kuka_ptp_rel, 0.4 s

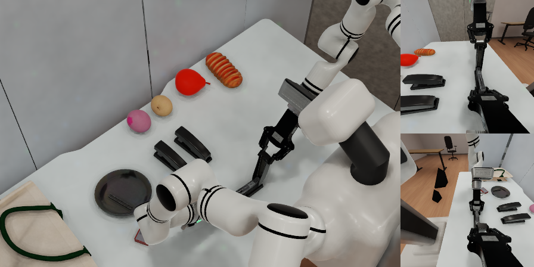R joints 83 73 -40 86 -120 -42 16, 284 -84 122, 1 66 -75, 100 -2 0, 28. L joints -66 -106 -122 41 102 -63 155, 291 30 17, -3 -77 -64, -100 4 0, 31. Camera -230 621 1426, 43 -39 -82, -68 -74 0

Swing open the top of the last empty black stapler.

R: PTP_REL {A1 -8.98, A2 1.01, A3 -0.89, A4 -9.73, A5 -3.44, A6 -9.32, A7 -0.93}
R: GRIP(24.5)
L: PTP_REL {A1 0.00, A2 0.00, A3 0.00, A4 0.00, A5 -0.10, A6 0.02, A7 0.02}
L: GRIP(0.0)
